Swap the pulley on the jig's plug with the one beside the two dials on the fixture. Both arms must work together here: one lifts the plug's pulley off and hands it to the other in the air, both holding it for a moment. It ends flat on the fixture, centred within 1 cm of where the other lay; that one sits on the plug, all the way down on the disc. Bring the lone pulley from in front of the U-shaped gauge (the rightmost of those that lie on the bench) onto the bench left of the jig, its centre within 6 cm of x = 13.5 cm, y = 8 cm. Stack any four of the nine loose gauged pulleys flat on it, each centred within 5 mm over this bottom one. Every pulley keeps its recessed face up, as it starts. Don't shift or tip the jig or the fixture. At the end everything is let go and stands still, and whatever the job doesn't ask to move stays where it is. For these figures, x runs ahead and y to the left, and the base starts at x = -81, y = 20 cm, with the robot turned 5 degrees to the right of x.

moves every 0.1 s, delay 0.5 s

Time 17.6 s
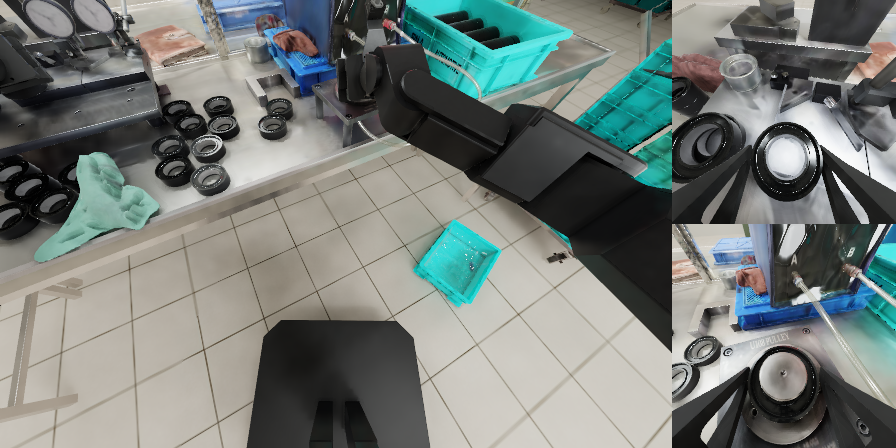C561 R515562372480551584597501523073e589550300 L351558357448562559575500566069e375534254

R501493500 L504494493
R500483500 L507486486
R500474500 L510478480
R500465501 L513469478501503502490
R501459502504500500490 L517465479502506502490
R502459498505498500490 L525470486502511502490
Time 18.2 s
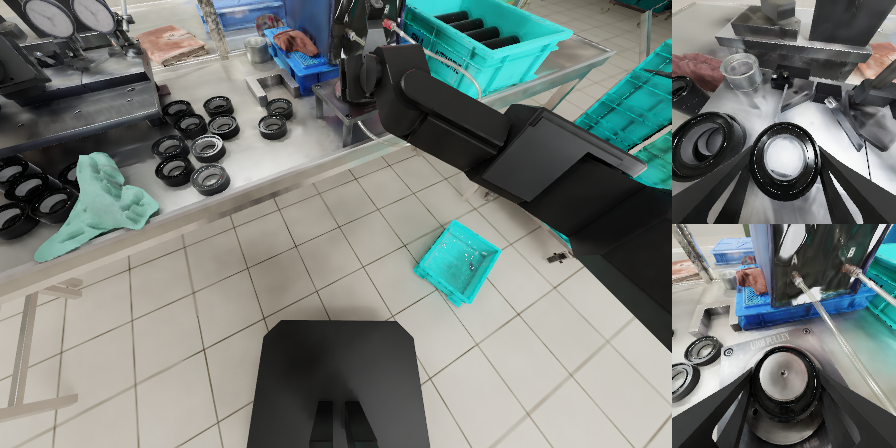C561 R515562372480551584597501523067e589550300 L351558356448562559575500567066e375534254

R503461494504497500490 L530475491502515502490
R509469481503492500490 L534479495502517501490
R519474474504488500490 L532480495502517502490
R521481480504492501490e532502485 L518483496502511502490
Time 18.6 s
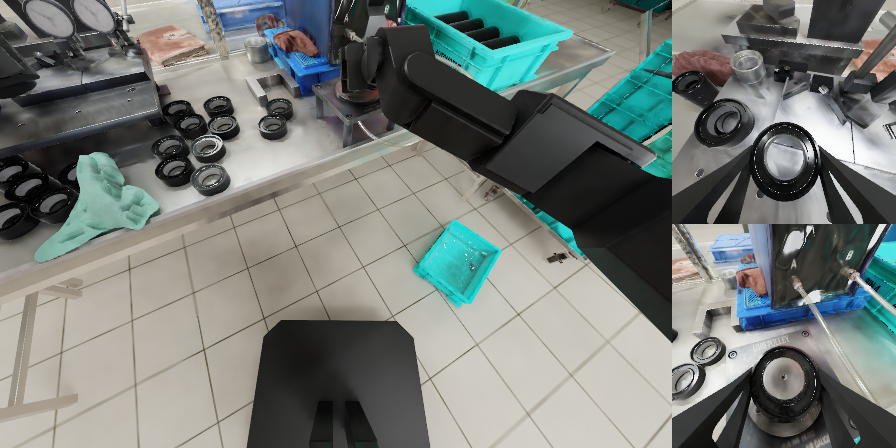C561 R515557372481554582597501523067e589546302 L356553349450564559576500565066e372531249

R519487477503491501490e530507482 L519485498502509502490
R516494469501487500490 L528487500502510501490
R519492471502489500490 L529487500502510501490
R522490482503492500490 L531488502502508500490
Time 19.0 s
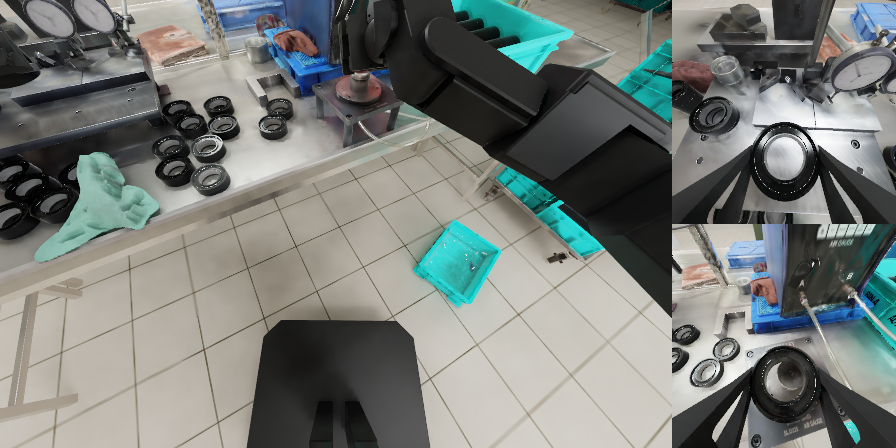C561 R515548367473553580595501531067e593542302 L369547347464564568588499548066e370527242

R517492483503489501490 L534490505502507500490e504511512
R519495483503489500490 L541489508503508501490e506514517
R518496489502495499490 L532491507503506499490
R516494491502495500490 L529492505502506500490
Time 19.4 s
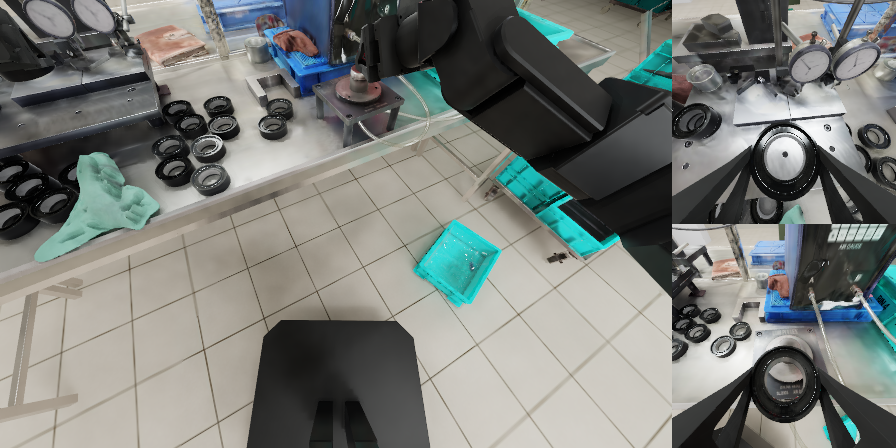C561 R521546358460553575589501546067e605544294 L379544347473563573594500535066e370526241

R513494487502490501490 L531489506502505501490
R522497488502491499490 L541489508503507500490
R519497494502495499490 L534492506502507500490
R517497496501495500490 L531492505502506500490
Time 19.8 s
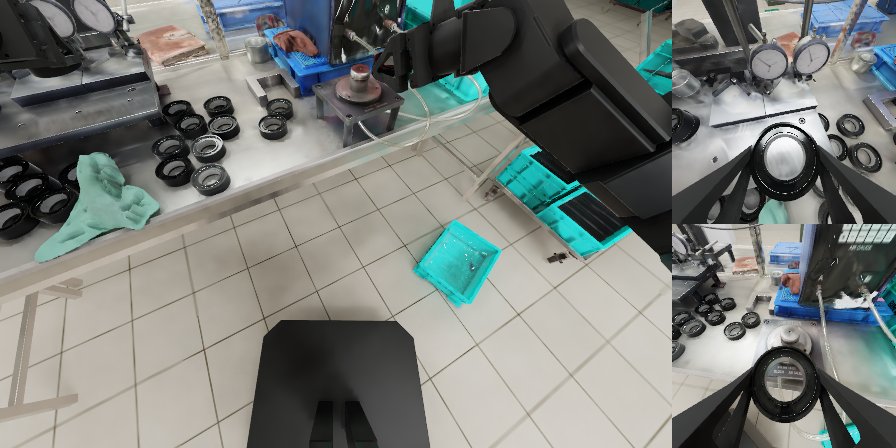C561 R527546352449552569581501558067e616544286 L391544348480563575597500526066e371529244

R515498492501492500490 L532489506503506501490
R523500495501494499490 L542489508503508500490
R520499498501497499490 L532491505502506500490
R516498501501499499490 L530490505502505500490
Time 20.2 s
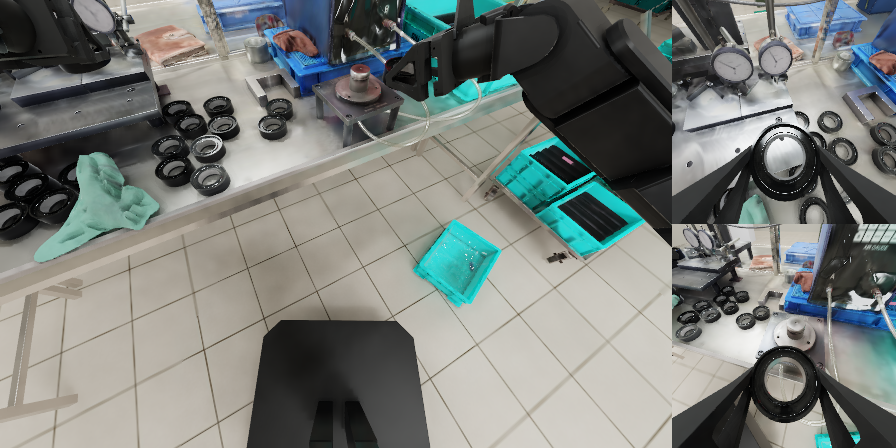C561 R531545346439551561572501570067e624543279 L404543350486563576598499518066e374533251

R511497499501498499490 L532489506502505501490
R512497499501498499490 L542489508503508500490
R511497500 L532491505503506500490
R510497503e503501495 L528490504502505501490
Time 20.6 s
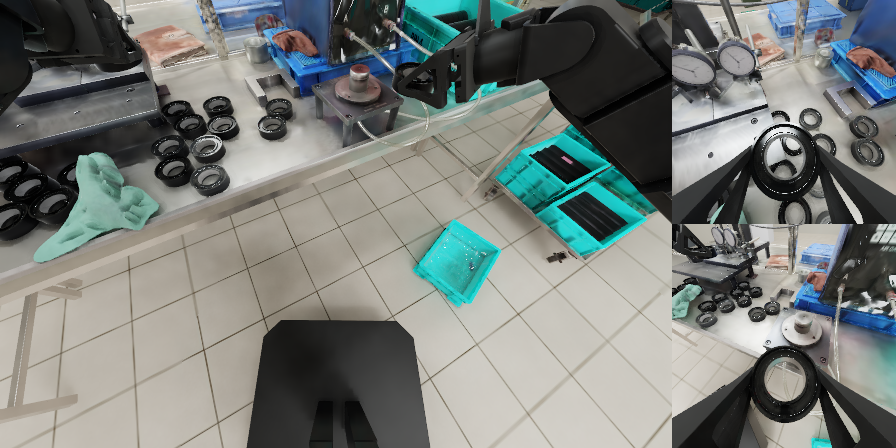C561 R533546342432550553562501578067e628542274 L414543352491563577599499512066e376535257

R507497502e502502496 L532489506502506501490
R505498502 L542488508503508500490
R504497501 L530491505502505500490
R504496501 L528490505502505500490e509490517
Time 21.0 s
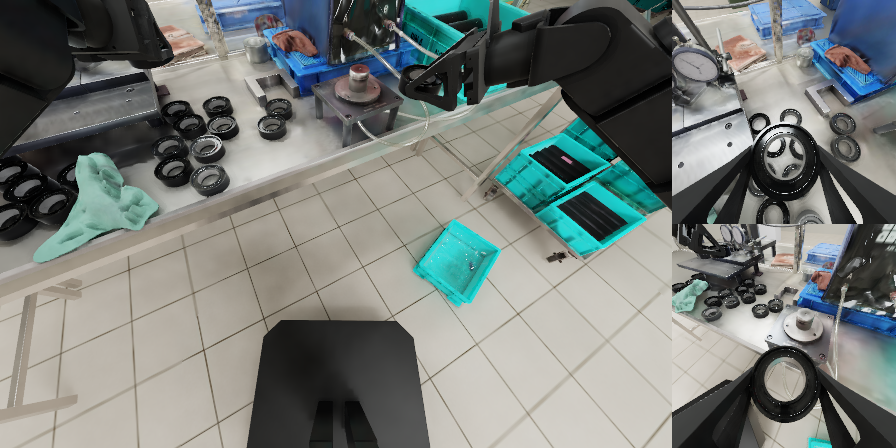C561 R535546341429550550558501582067e630541272 L427543354496563578600499505066e381537265

R503497501 L531489506503506500490e511488519
R502497501 L539488507503507501490
R502498501 L530492505502505500490
R502498500 L528492505502505500490
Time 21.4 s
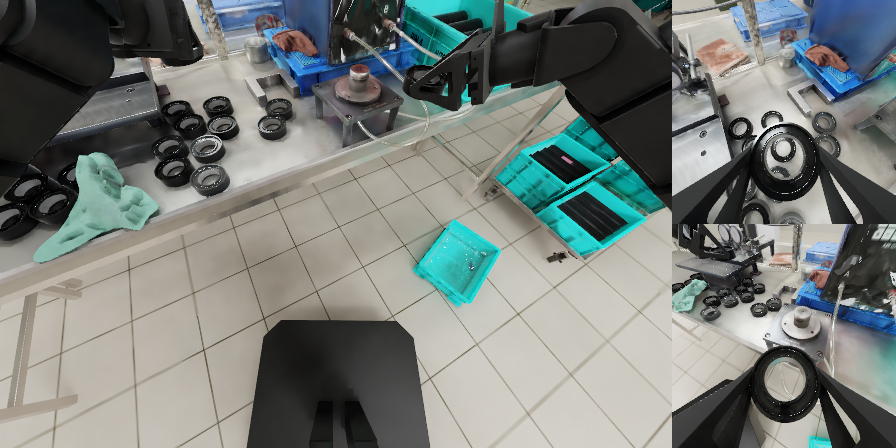C561 R537546341430551550559502581067e631541271 L441543356503564577600499497066e386537273

R502498500 L530492506501505500490
L538489508502506500490e520489523
L527491508502504500490e514487517
L523492508502503501490
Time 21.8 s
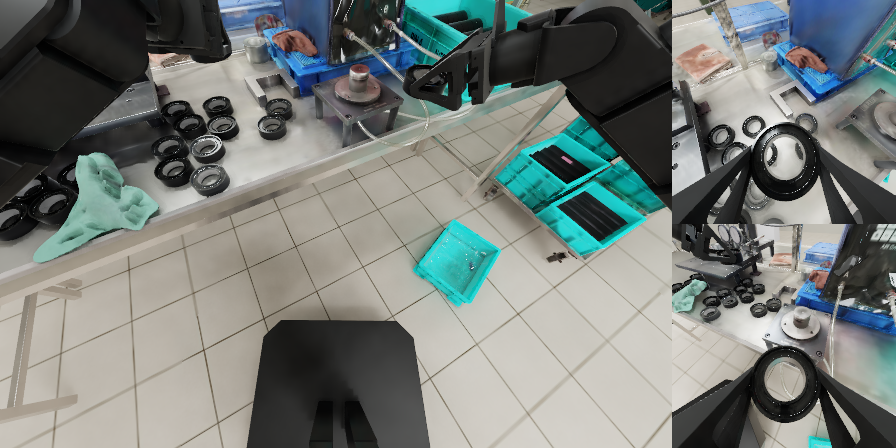C561 R537546341430551550559501581067e631541271 L451542358508563577600499490066e391536279

L526493509501504501490
L537490510502506500490
L526491507502504500490
L524492508502503500490
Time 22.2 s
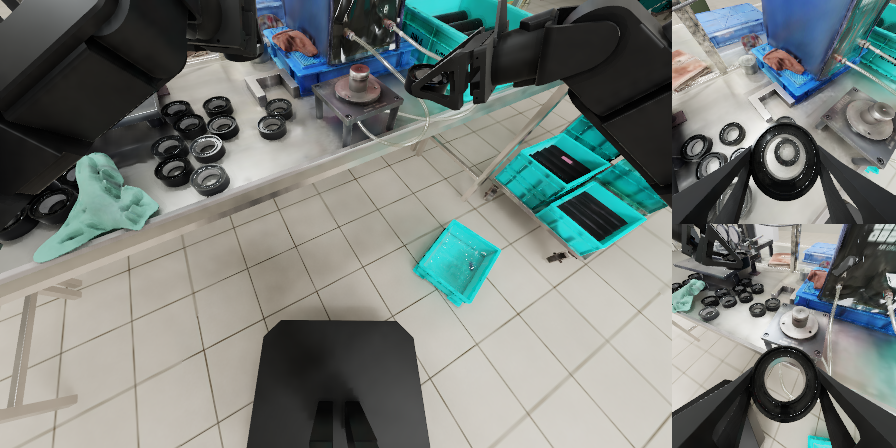C561 R538546342430551551559501581067e631541271 L465542359514563577598499482066e397536287

L528491510502504501490
L537489510502506501490e525488519
L526490508502504500490e517487513
L523491508502503500490
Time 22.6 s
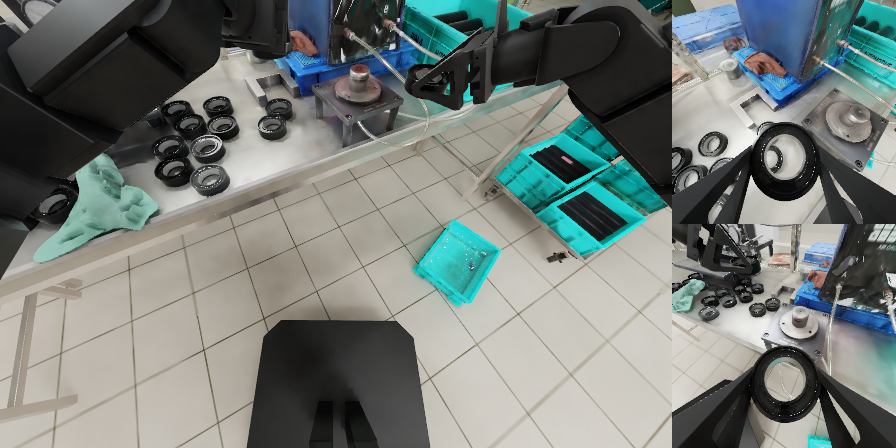C561 R538546342430551551559501581067e631541271 L477541361520563575597498476066e404534293

L527493510502504501490
L538491509502506500490
L527491507501504500490
L523493510501503500490
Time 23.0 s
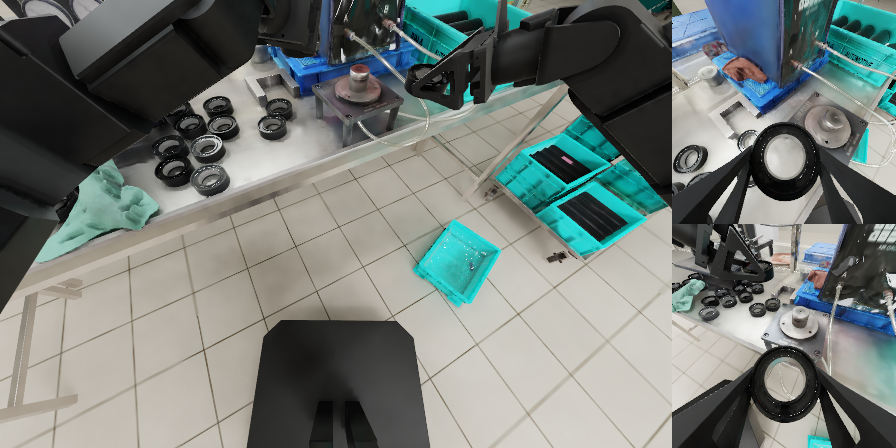C561 R538546342430551551559501581067e631541271 L489541362525563574595499469066e412534298

L524494513502503500490
L528495511502503500490
L522494508501503501490
L513497509
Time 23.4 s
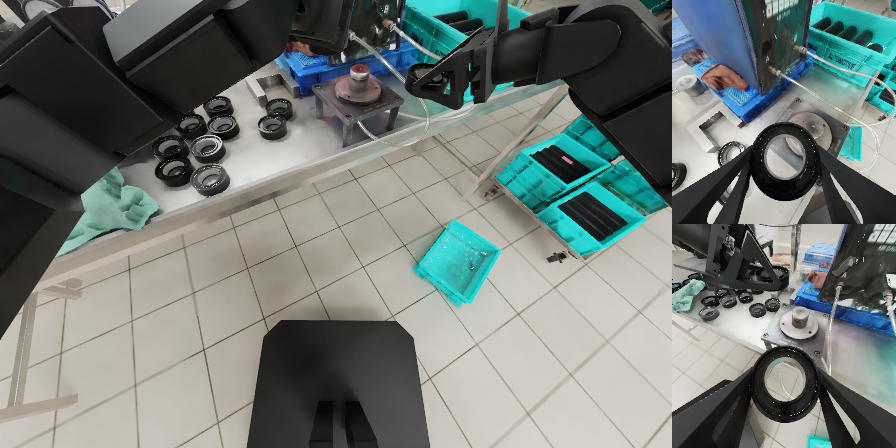C561 R538546342430551551559501581067e631541271 L501541364530562572593499462066e420533303

L507499511
L507502509502500500490
L507503507
L504504506
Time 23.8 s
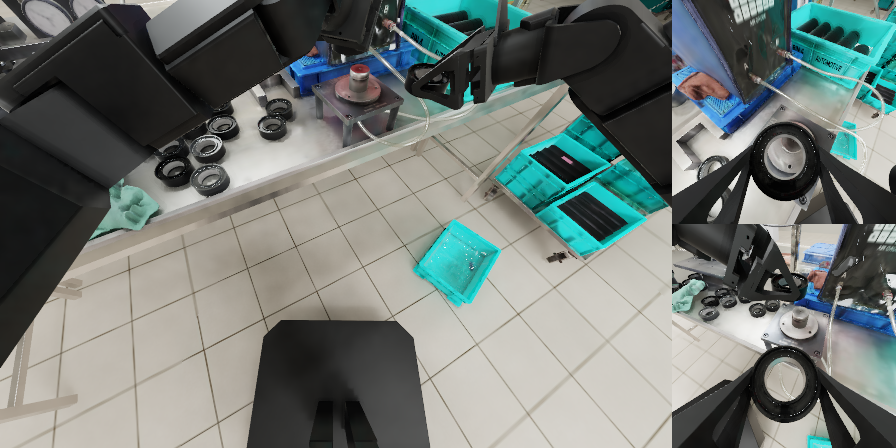C561 R538546342430551551559501581067e631541271 L511542367534562570590499457066e427533306

L503504505
L503504504
L502504503
L501506503
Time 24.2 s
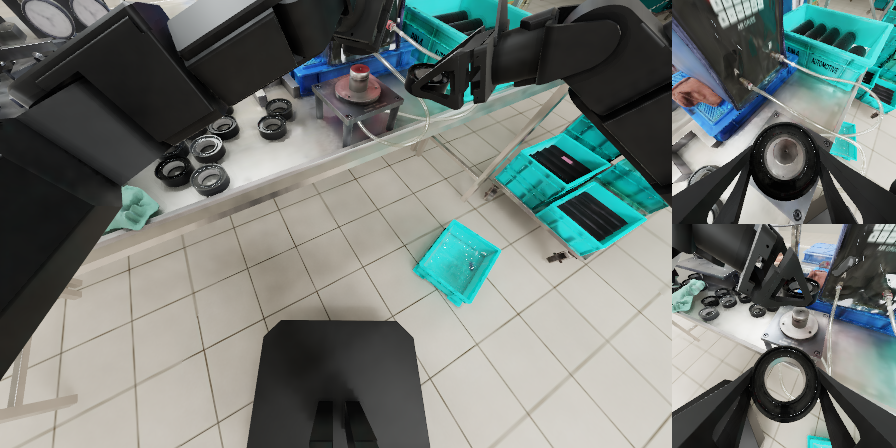C561 R538546342430551551559501581067e631541271 L515543369535561571590499456066e431533307

L500504503
L500500502
L500497502
L500497502
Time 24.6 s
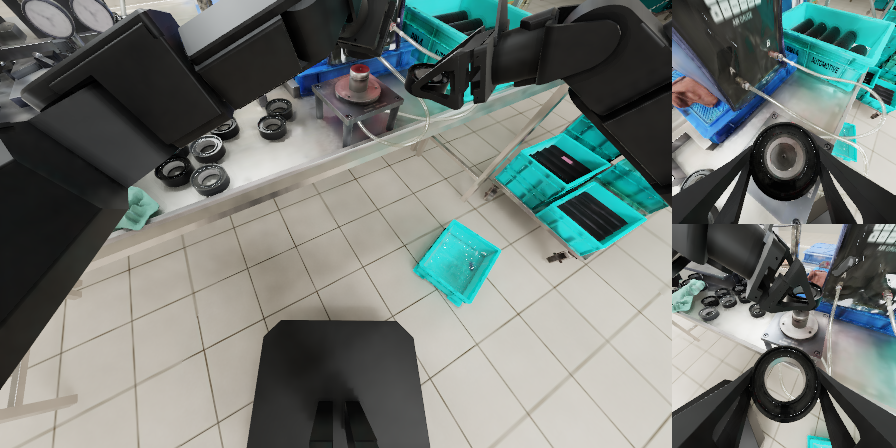C561 R538546342430551551559501581067e631541271 L516545371535561571590499456066e432534307

L500497502
L500496502
L500497502
L500498501
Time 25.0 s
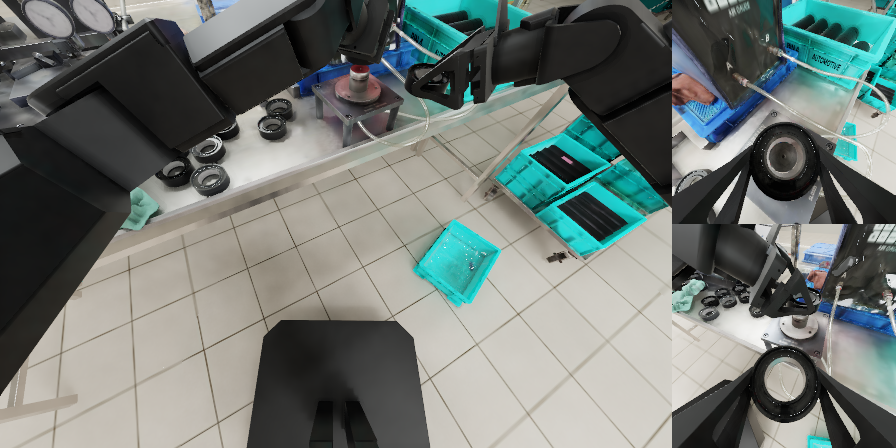C561 R538546342430551551559501581067e631541271 L516547371535562570590499456066e433535307

L500498501
L500498501
L500498501
L500497500
L500498500
L500498500
L500498500
L500498500
L500498500
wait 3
L500500500
L500501499
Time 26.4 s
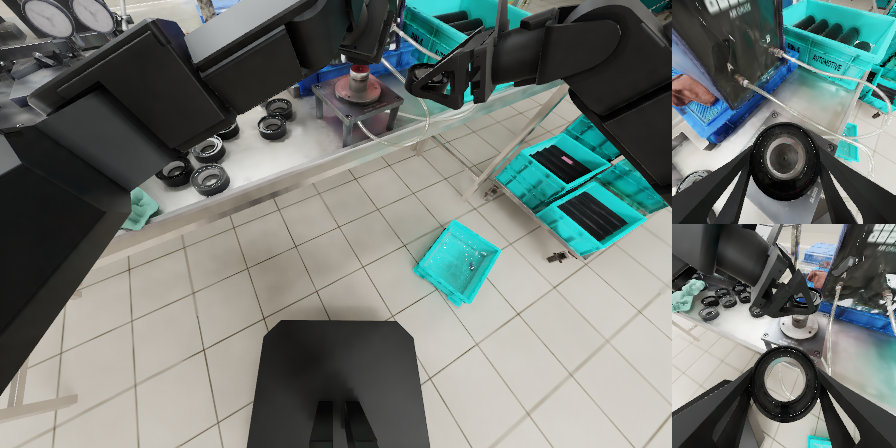C561 R538546342430551551559501581067e631541271 L516547371535561571590499456066e433535307

L499504499
L499507499
L498511499
L497513498
L496513498
L497511498
L497507498
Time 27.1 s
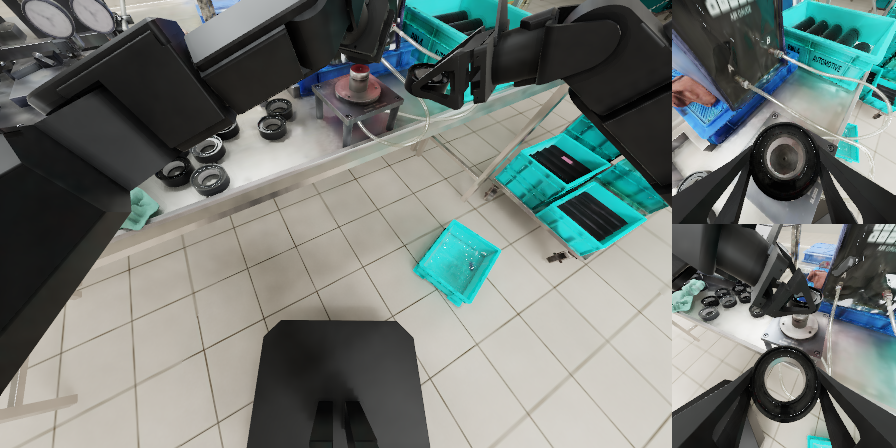C561 R538546342430551551559501581067e631541271 L516547371535561571590500456066e433535307

L497507498
L497507498
L498507498
L498506498
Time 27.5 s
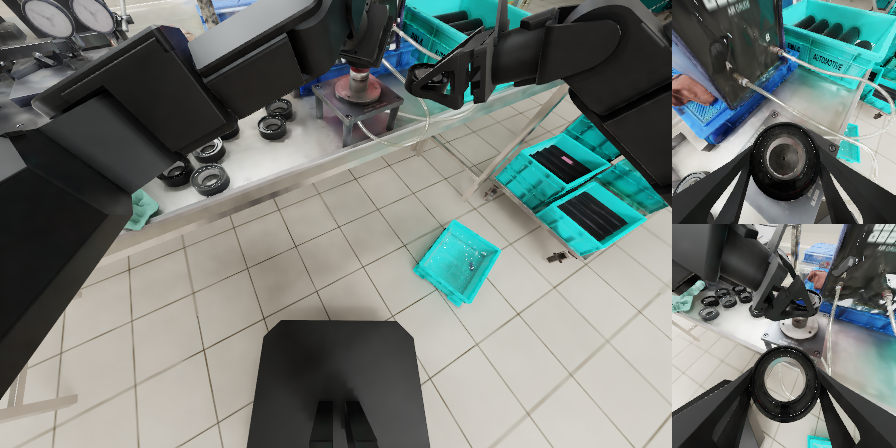C561 R538546342430551551559501581067e631541271 L516549371535561571590500456066e433536307

L498504498
L498501499
L498500500
L498501501
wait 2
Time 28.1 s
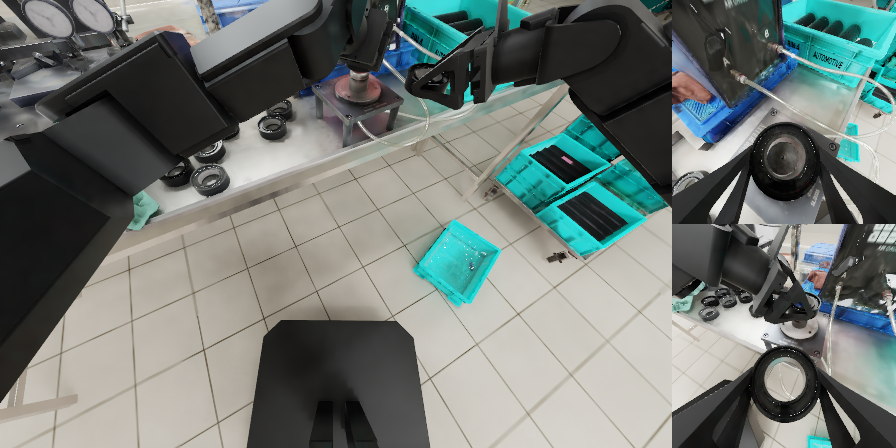C561 R538546342430551551559501581067e631541271 L517550371535561571590499456066e433537307

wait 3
L499501500
L499502500
L500504500
L500506500
L500509500
L500511500
L500513500
L500514500
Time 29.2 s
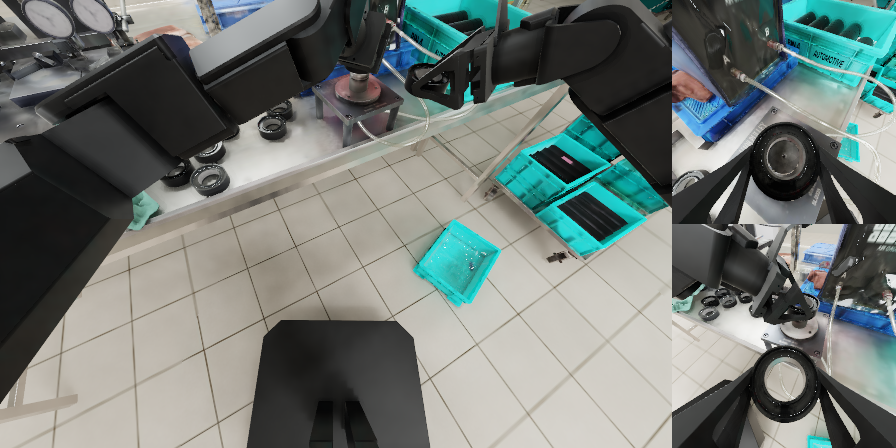C561 R538546342430551551559501581067e631541271 L516551371535561571590499456066e432538306

L501513499
L501511499
L502509500
L502510500
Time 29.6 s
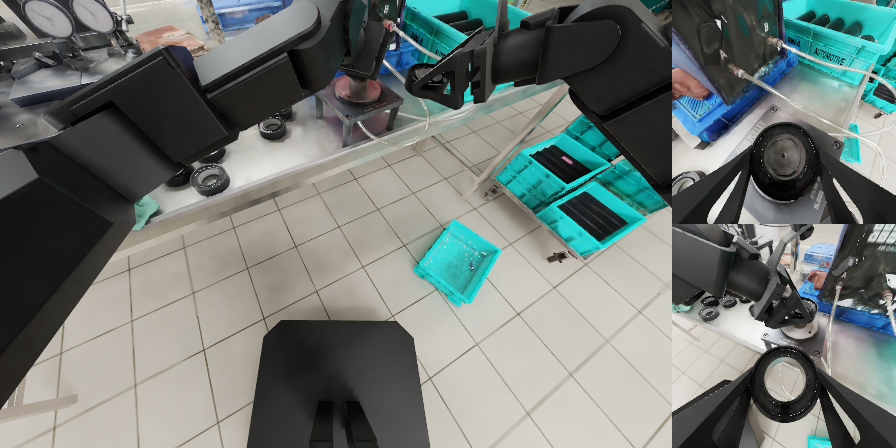C561 R538546342430551551559501581067e631541271 L516554371535561571590499456066e432540306

L502511500
L502508500
L502507500
L502506500
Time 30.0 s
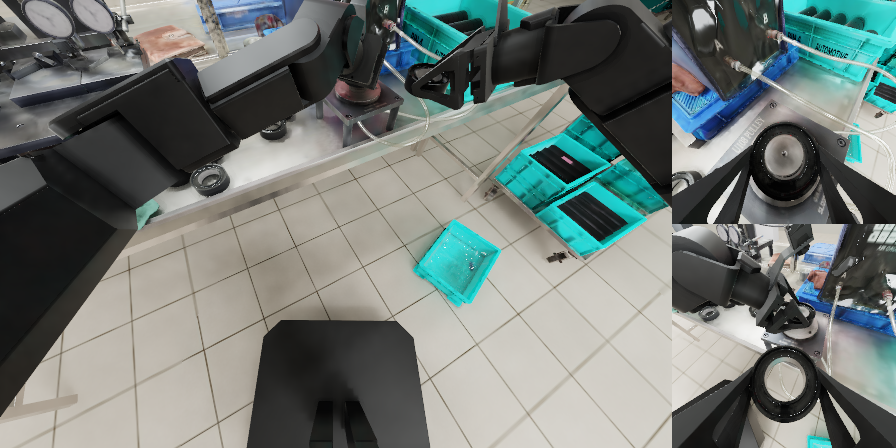C561 R538546342430551551559501581067e631541271 L516557371535560571590499456066e432542305

L502506500
L502504500
L502502500
L502502500
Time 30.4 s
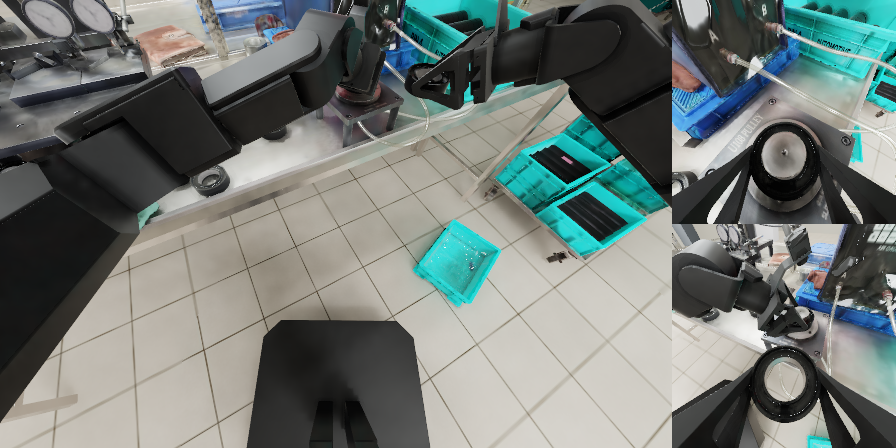C561 R538546342430551551559501581067e631541271 L516560371535561571590499456066e432544305

L502502500
L502501500
hold
hold
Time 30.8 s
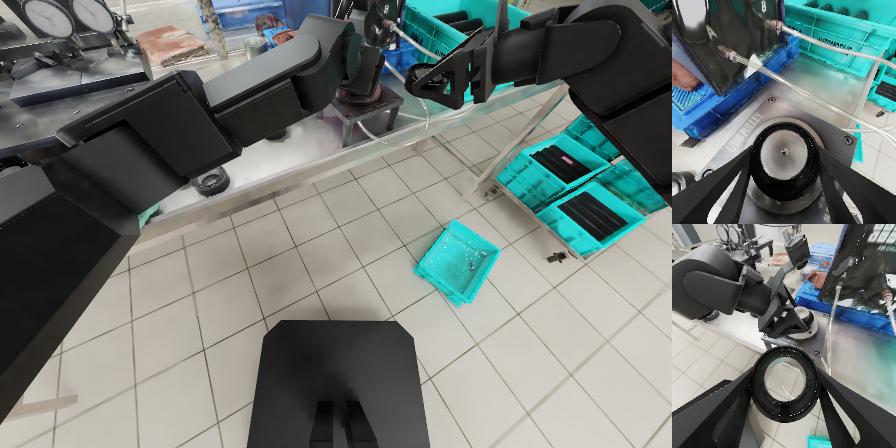C561 R538546342430551551559501581067e631541271 L516561371535561571590499456066e432544305

L499501501499501500526
L499501500499501500526
L499499500500500500518
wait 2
L501498499
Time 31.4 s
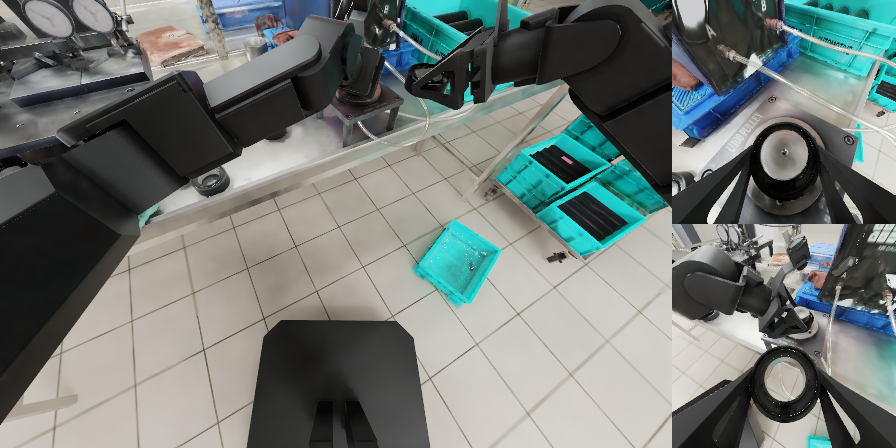C561 R538546342430551551559501581067e631541271 L516562371535561571590500456069e432544305

hold
L501493499499500501500
L501488500498500501500
L501474501497500502500
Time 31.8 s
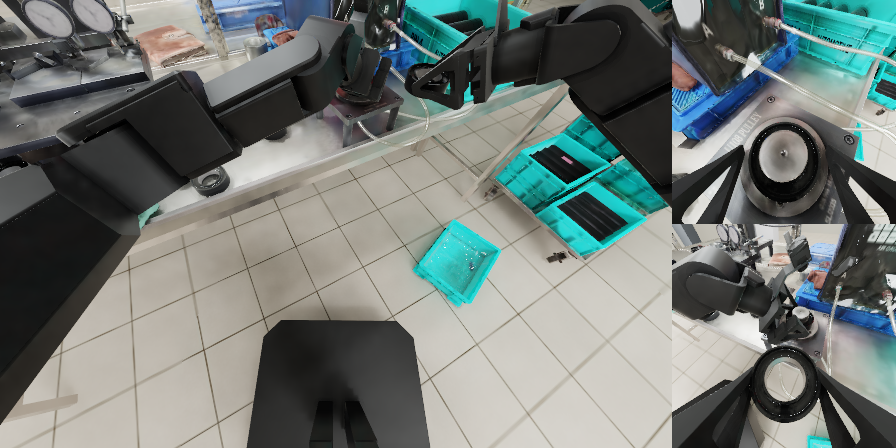C561 R538546342430551551559501581067e631541271 L516562371536561571589500455090e432544305

L500463501495500503500
R493502499500499500490 L495460501495502503500
R485504498500497500490 L488465500493503504500
R473507497500495500490 L473477499492504505500
R462508495500493501490 L460482501493503505500
R463508494499493501490 L457488501493501504500
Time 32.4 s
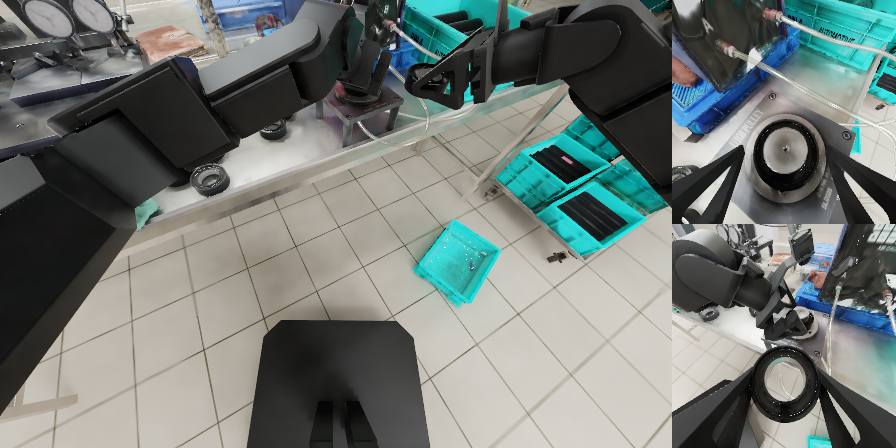C561 R538546342430551551559501581067e631541271 L515558370533567566589500455090e432540306

R465508496500494500490 L461489499494503504500
R465508498500494500490 L464488496494505505500
R462509497499493501490 L459488497494504505500e471473487
R462510501499493500490e471514520 L458489496496503503460e469472484
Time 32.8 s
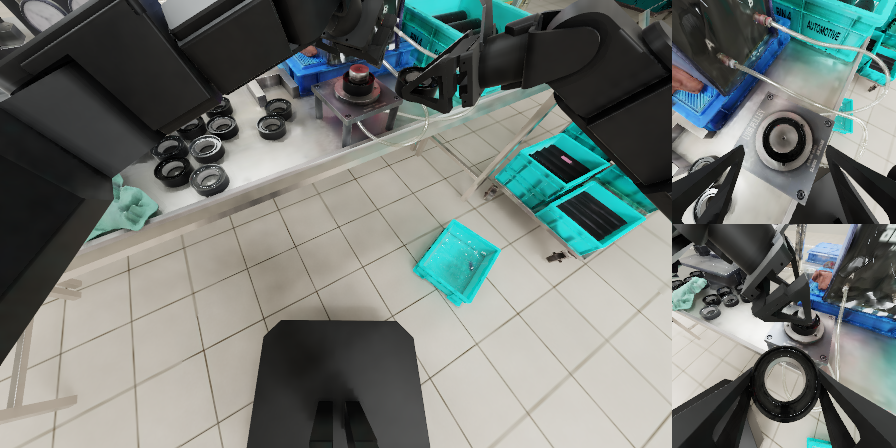C561 R532547341429551548556500583067e628543274 L511549367533577554585500448090e429529307

R462510503499493500490e469513520 L455491495499503505460
R462509505499494502490 L461496490497505504462
R465511509499494501490 L465497486497505503482
R465511512499494500490 L467495485499505502500e472481478
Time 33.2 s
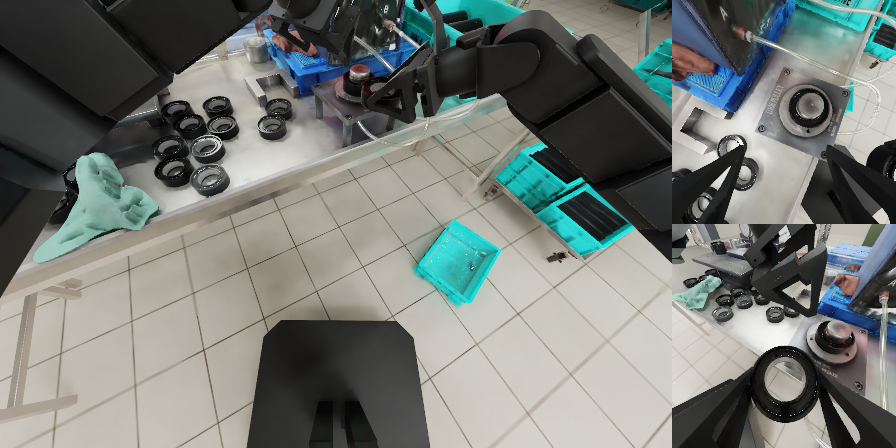C561 R518551339424550542549500587067e620546282 L498547364532585541580498440090e418524303

R465508515499495500490 L466494483500506502500e471478475
R464507515499495500490 L466496486501505504500
R466508514500496499490 L476501487499504502500
R471507513499497499490 L483502489499504501500
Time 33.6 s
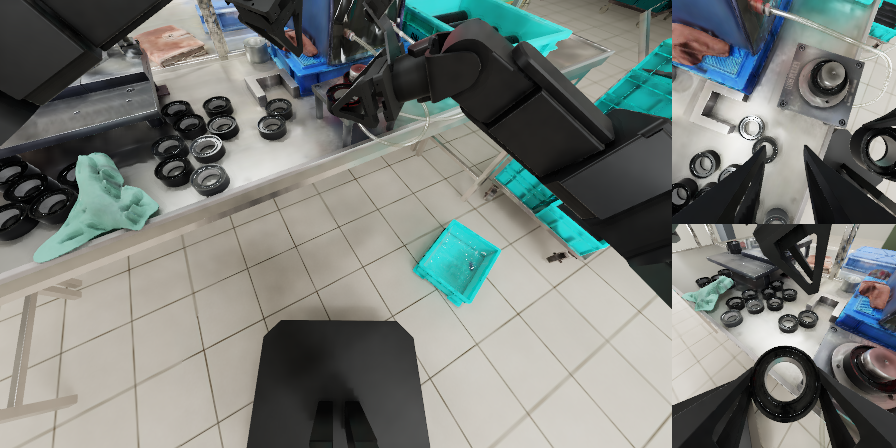C561 R503554339420550534539500592067e609550289 L481544361530589535576499436039e406517296

R483504508 L491501493e492485490
R486502507e484503505 L497505496e497484495
R484501505e484504505 L499506498501501503500
R480500503 L503506498
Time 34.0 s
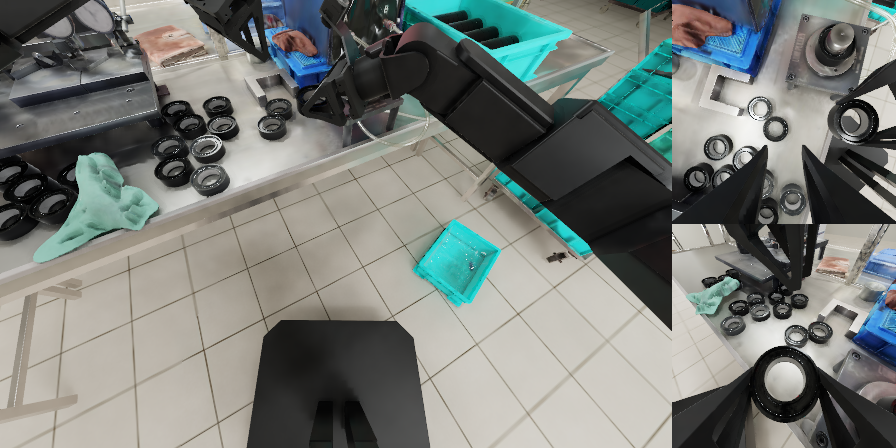C561 R490556344417550527531500595067e598550296 L469544356530590531571500430037e397512288

R484501502 L503505498
R489502504 L503505498
R491501503 L503507497e502491501
R490500502 L504508497e503489501
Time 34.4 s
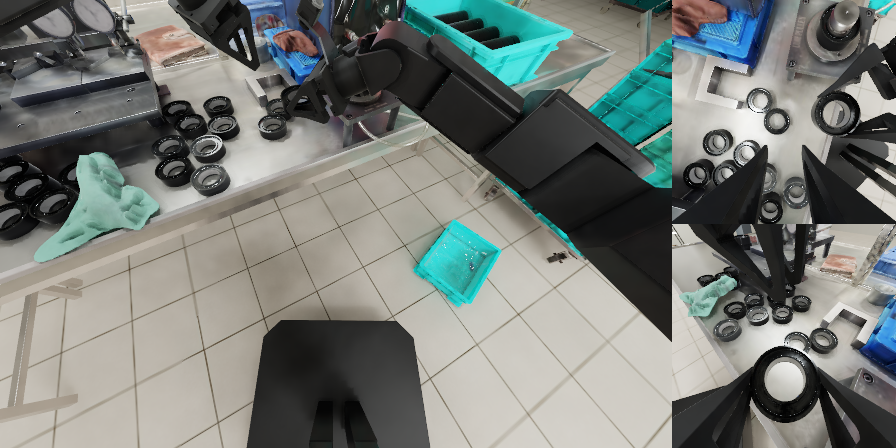C561 R482558347418551525529500596067e590550300 L466546354531590529569499428037e394509285

R489500501 L503504498
R488499502 L505500500
R490500501 L505500500
R494500501 L503499499
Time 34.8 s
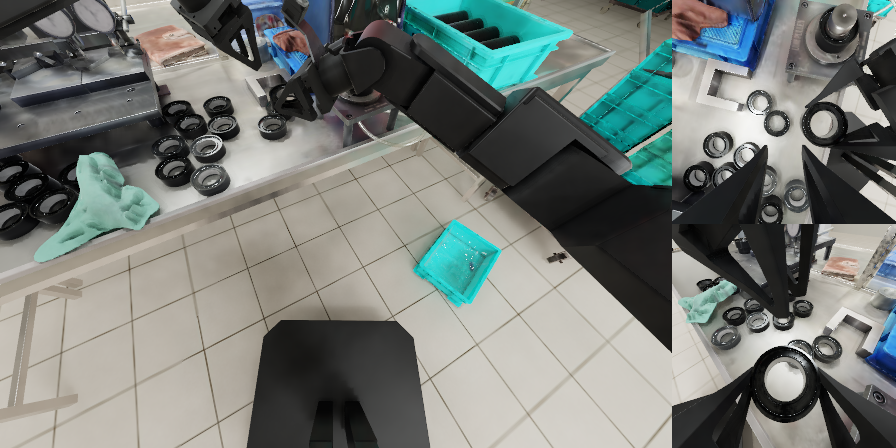C561 R478558348417550525529501596067e586550302 L467547354532590530569500428037e394509286

R496501500 L503499499
R497500500 L503498499
R497500499 L503498499
R497500499 L503499499
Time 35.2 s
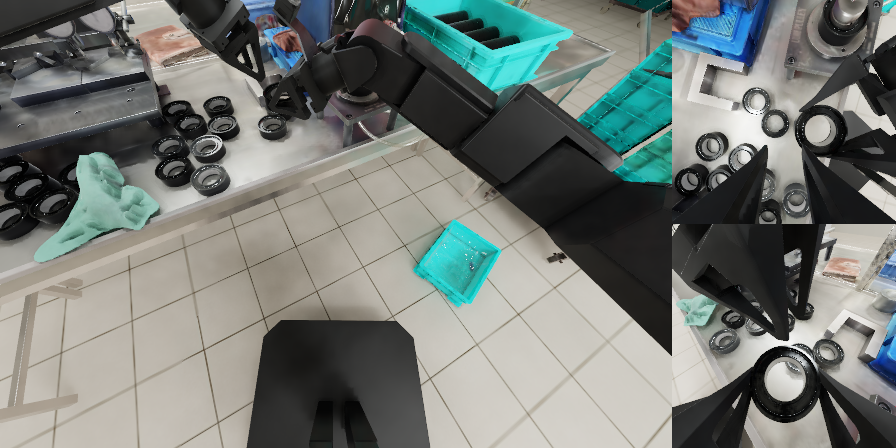C561 R476558349417550525529501596067e583550303 L467551354531591529569500428037e395507286

R497500499 L503499499
R497500499 L503499499
R498500500 L502498499
R499500500 L502498499
L501499500
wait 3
